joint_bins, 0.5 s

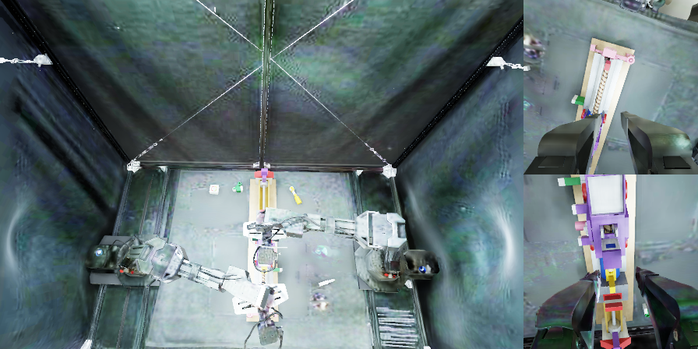R joints -8 16 -16 2 84 -96, 58 -9 208, -2 4 -100, 1 100 4, 33. L joints -19 31 -49 2 107 55, -138 4 244, 4 -1 -100, -28 96 -2, 21. Camera -208 17 1216, 45 -1 -89, 2 -100 2

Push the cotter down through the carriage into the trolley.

128 116 128 128 126 142 135 128 128 128 128 128 128 87
